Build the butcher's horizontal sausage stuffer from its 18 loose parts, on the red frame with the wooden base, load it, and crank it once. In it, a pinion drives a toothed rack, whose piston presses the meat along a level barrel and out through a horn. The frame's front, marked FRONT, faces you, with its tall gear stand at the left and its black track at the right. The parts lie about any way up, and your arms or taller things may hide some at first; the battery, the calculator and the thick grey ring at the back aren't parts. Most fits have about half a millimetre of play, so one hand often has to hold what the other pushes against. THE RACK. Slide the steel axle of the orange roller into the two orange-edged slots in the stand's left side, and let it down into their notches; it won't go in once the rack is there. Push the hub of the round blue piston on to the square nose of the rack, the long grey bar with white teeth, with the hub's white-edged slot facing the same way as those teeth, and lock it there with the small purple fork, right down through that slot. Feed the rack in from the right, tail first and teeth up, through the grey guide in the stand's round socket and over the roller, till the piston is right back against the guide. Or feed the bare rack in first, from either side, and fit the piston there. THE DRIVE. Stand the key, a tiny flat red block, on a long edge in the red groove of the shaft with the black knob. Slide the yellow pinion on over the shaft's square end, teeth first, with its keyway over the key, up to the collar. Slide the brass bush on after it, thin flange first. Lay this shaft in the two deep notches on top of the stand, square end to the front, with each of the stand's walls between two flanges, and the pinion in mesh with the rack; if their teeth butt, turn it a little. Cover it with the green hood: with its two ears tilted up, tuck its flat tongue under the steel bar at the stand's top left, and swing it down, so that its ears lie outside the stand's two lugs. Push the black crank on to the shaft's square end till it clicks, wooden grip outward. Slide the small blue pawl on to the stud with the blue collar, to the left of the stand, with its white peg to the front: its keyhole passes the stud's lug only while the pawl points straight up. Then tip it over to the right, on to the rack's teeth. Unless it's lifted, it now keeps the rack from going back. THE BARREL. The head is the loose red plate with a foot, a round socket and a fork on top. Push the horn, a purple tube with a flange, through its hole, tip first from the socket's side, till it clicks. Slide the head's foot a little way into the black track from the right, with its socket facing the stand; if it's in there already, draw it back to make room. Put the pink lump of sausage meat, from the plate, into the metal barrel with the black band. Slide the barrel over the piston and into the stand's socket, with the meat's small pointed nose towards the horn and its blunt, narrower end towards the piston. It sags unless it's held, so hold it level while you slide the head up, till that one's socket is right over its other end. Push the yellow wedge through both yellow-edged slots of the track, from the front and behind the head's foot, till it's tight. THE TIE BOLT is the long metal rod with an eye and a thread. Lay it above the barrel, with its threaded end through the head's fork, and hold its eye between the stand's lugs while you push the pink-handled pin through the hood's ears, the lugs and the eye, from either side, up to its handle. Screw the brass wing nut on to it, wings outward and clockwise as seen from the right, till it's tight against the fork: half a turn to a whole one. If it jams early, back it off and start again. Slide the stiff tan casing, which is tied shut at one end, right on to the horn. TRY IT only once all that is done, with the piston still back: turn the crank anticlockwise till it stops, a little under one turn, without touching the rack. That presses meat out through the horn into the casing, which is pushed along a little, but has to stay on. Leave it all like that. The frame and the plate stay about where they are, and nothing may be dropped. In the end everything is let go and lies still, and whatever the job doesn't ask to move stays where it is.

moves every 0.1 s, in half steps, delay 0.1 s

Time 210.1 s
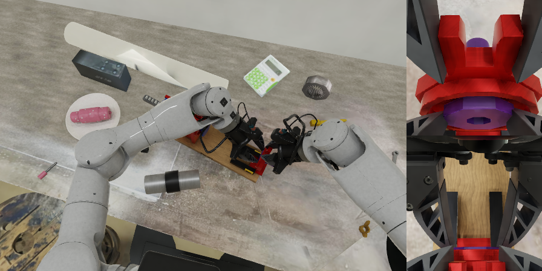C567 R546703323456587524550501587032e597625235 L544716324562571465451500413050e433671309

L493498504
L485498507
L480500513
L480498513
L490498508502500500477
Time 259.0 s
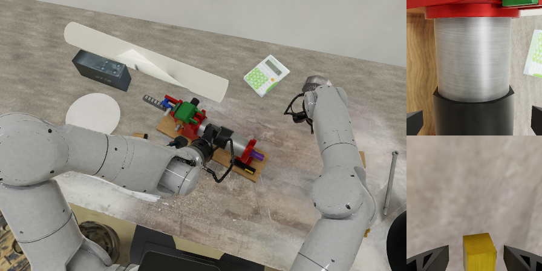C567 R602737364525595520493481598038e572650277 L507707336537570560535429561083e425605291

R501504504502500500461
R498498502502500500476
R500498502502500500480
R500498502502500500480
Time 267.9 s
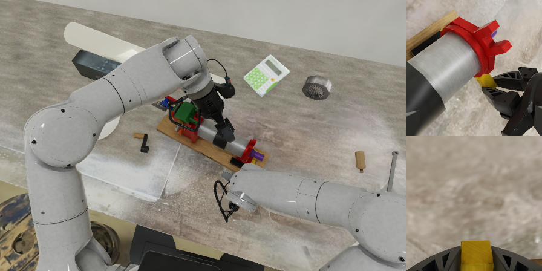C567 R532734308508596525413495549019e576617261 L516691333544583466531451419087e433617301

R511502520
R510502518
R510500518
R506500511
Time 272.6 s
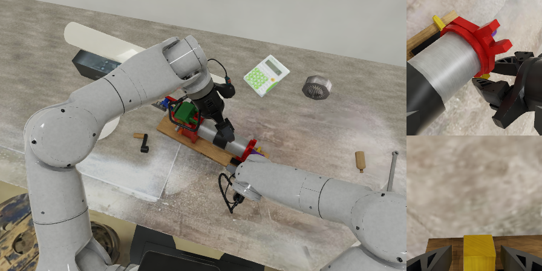C567 R535732312508597524413495549034e577617259 L516691333544583466531451419087e433617301

R517452482
R557464479502498500500
R591478478503496497500
R609486476502496498500
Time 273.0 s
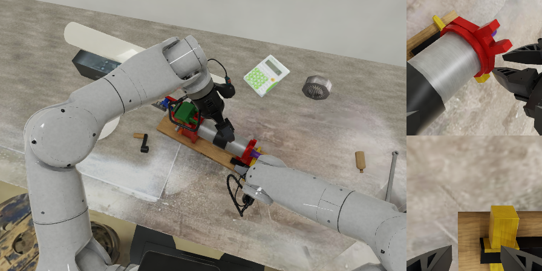C567 R543724309508596526412495547034e583614248 L516691333544583466531451419087e433617301

R610484478502496500500e569532395
R611486482504498499500e566546391
R607488483504498501500
R610488486504498501500
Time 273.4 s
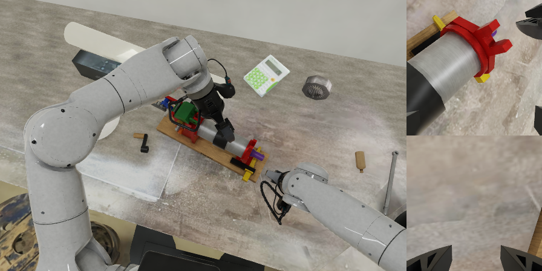C567 R563721306510595528410496543034e594619231 L516691333544583466531451419087e433617301

R610488490506500499500
R611490494506498499500
R610492497506498499500e519564428
R613496502508500498500e513552446
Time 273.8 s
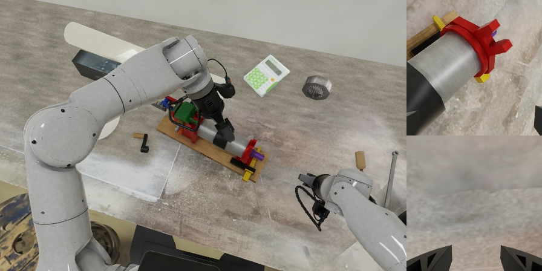C567 R590718304511594532408497540034e601630211 L516691333544583466531451419087e433617301

R610498505508498498500
R613502504507498496500
R614506506507498496500
R613514504507500496500e500502502
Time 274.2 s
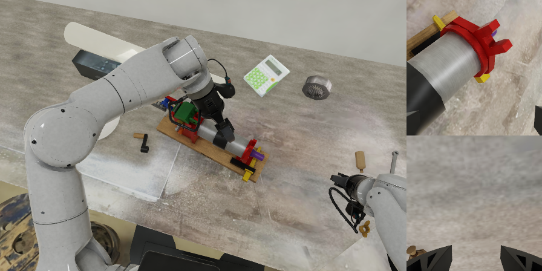C567 R613718306512592538407497537034e603637204 L516691333544583466531451419087e433617301

R613518502507502496500e502500510
R615524491505504493500
R612528490505504495500
R602530482505504497500
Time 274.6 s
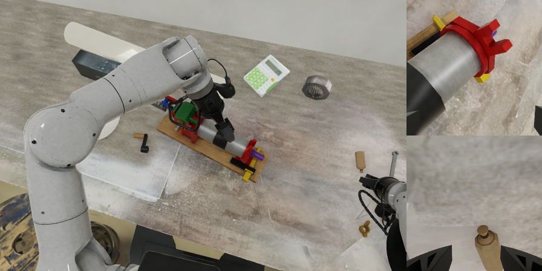C567 R634721306516589543407499537034e603639205 L516691333544583466531451419087e433617301

R597526477505506497500e503506516
R569518481e501498516
R550510485
R522502497
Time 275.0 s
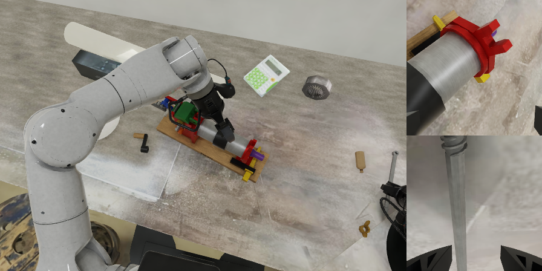C567 R654726302519587545408500539034e604642207 L516691333544583466531451419087e433617301

R503502497
R496500501
R497500503
R497498503
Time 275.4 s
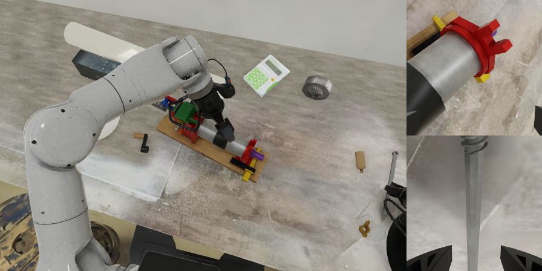C567 R656727301519587545408500539034e605643207 L516691333544583466531451419087e433617301

hold
hold
hold
hold
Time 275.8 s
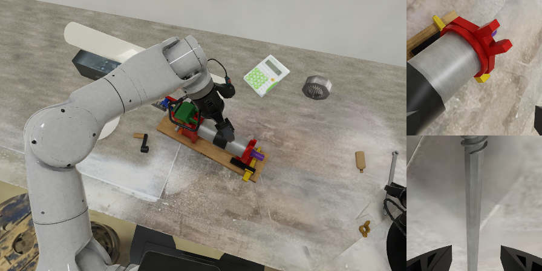C567 R656727302519587545408500539034e605643207 L516691333544583466531451419087e433617301

hold
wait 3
R504514507
R509526512
R516548519
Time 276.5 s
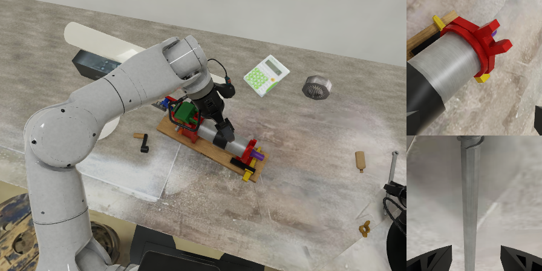C567 R656728303519587545408500539034e605644209 L516691333544583466531451419087e433617301

R520558526
R516554525
R512542516
R508520507498502498466
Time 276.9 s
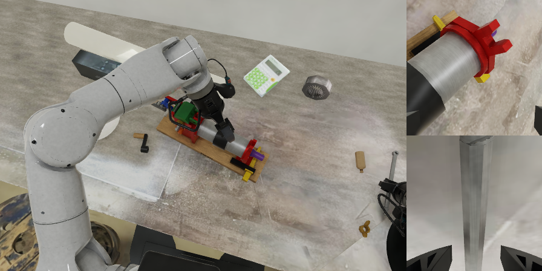C567 R658738308519587546408499539034e606646218 L516691333544583466531451419087e433617301

R504506501500502498466
R502500502500500498480
R502500500500500500489
R502500500500500500489
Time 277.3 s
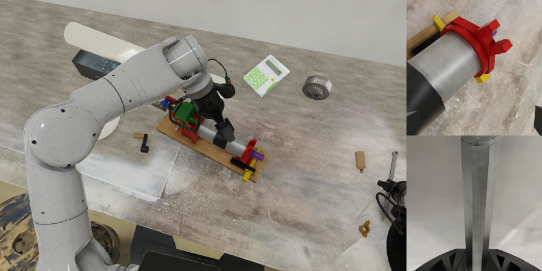C567 R659740308520587545408500540012e605645221 L516691333544583466531451419087e433617301

R502502500500500500489
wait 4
R502486498 L496498499507508496500
R502470498 L491494498517516492500
R500460502 L483484496528530488500
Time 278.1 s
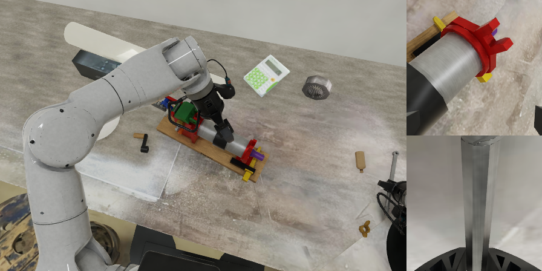C567 R659738308519588544408500540012e605645221 L515691333544584468526453416087e431616301

R501460504 L477478499540540485500e467460470
R500476502 L475478497544546484494e462462467
R500492502 L469482499546548488494
L471484496545550490492
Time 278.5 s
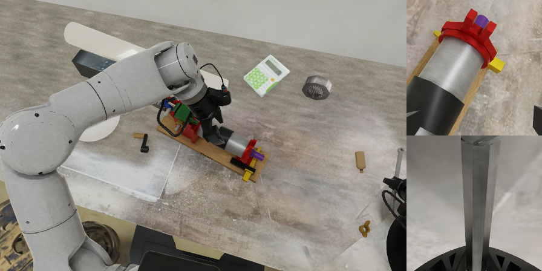C567 R659732308519587545408500540012e605644218 L511688333545587479494479402084e425611296

L475484497545550490495
L475488499543552491493e449498482
L475490499543552493495e448506487
L477494497541554493493
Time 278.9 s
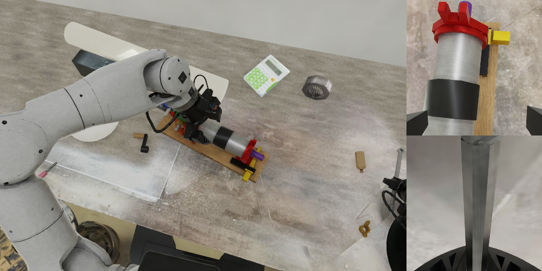C567 R659732308519587545408500540012e605644218 L506687333544589489461509408076e417608292

L479494498542554495495
L478496501540552497492
L476498501541554499494
L476500503539554502493e460518494
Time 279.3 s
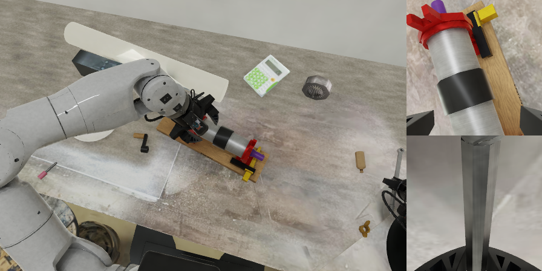C567 R659732308520587545408500540012e605644218 L502686333545589499429535438068e409608289

L478502503537552502495e458524497
L482504500533552501494
L482504500531550503495
L482502502531546503494
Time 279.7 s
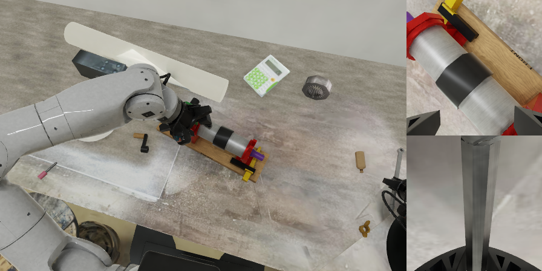C567 R659732308520587545408500540012e605644218 L496687334544589507411545488059e401612287

L484498503529546504495e469528499
L486498503528546504494e470532504
L486502503525546503500
L486504501524544505494
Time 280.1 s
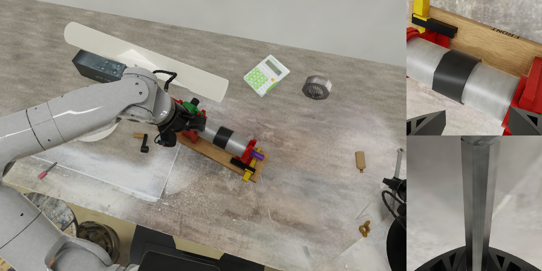C567 R659732308520587545408500540012e605644218 L493686335544589512413539530052e396616287

L486502503524542505500
L488500501524542505494
L488500503521542504500
L488498503519542504495
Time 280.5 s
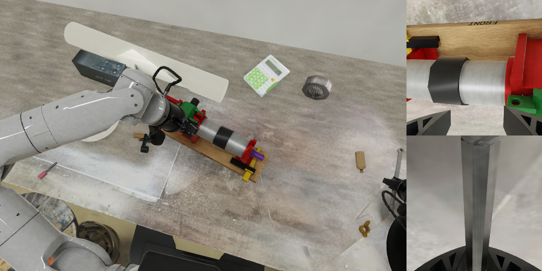C567 R659732308520587545408500540012e605644218 L490686336544589514427526563045e392621287

L487498505518538506500
L487496505518540506494
L487494505520542506500
L482486510524544507500
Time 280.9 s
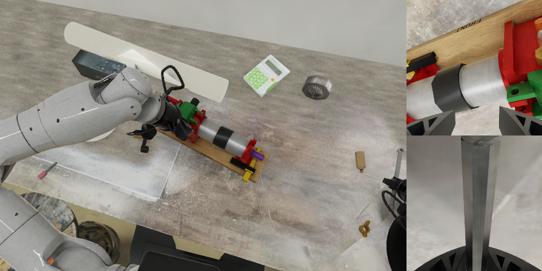C567 R659732308520587545408500540012e605644218 L488686336545589513446516582040e390624287

L484484510522544507500
L483482508522548507500e500484490
L483482508522554507500e507470484
L476472513524558509500
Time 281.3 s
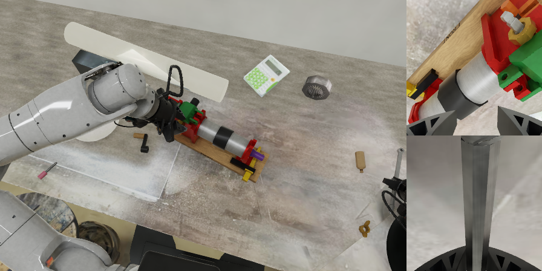C567 R659732308520587545408500540012e605644218 L484683338545589512483496598038e390621285

L477464515524560509500
L477458515524562509500
L477454515524562507500
L477448517522562506500
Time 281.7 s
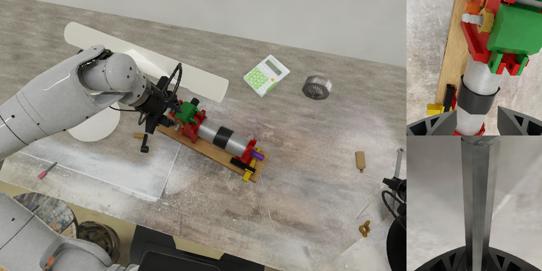C567 R659732308520587545408500540012e605644218 L480676340544590507530478593038e392616283

L479444517521562504500
L483440516519558502500
L483440516515556501500
L487450515512542499500
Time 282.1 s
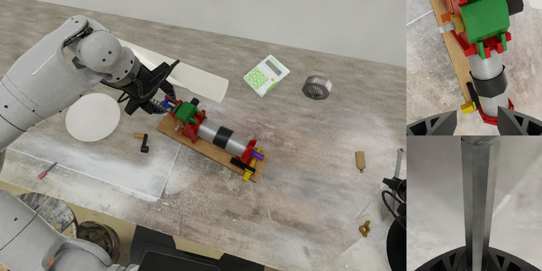C567 R659732308520587545408500540012e605644218 L476664343543590500568468566038e395615284

L492464510508528500500
L497484503502514502500
L500496502e508490498
Le503492495
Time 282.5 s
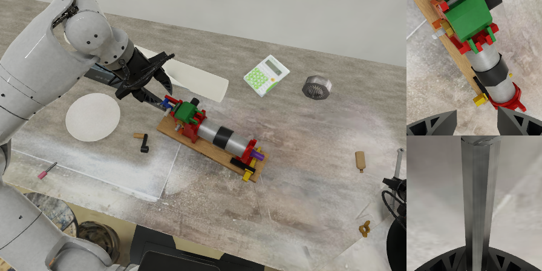C567 R659732308520587545408500540012e605644218 L474657344543590496578465551038e398614286

hold
hold
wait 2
R484494501501498504490
R468490505499496506490
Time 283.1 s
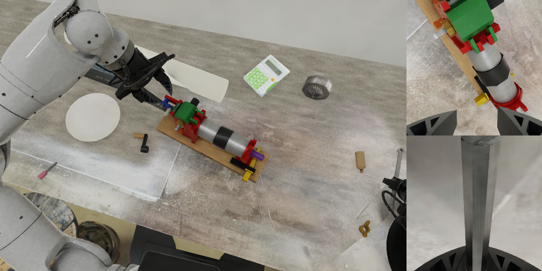C567 R658732308519587545408500540012e605644217 L474658344543590496578465551038e398613286

R439480511499490513490
R415474514498486519490
R398466520499482523490
R394466519499482523490
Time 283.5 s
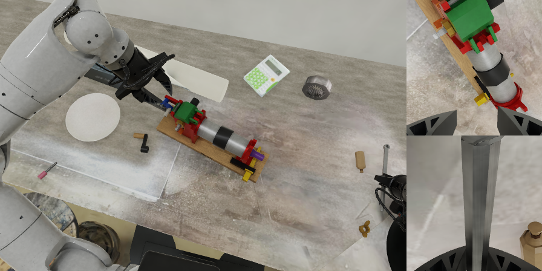C567 R645728311506589545406490533012e605643215 L474658344543590496578465551038e398613286

R394464519501482522490
R392464520501480524490e493466508
R391464518499480525490e489454517
R397464514498480521490
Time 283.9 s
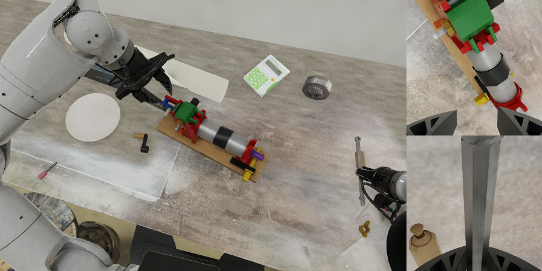C567 R622720315484588544406473520012e604639214 L474658344543590496578465551038e398613286

R395466515500480520490
R393464515501480522490e487458525
R391462516501480522490e483450532
R396468512498480519490
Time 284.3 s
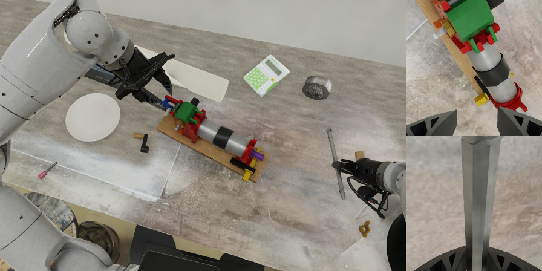C567 R599712318463583541410457506012e603633218 L474658344543590496578465551038e398613286

R394468513498480521490
R391466516501480522490
R391466516501480522490e480468541
R390466514501480522490e477466546
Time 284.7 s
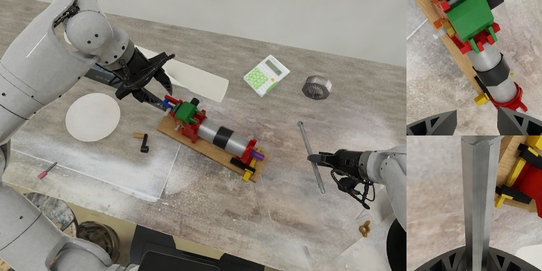C567 R580705321447577536417445496012e600628223 L474658344543590496578465551038e398613286

R394468513500480520490
R392468513503480522490
R393466515503480522490
R390464514501480522490e475484553
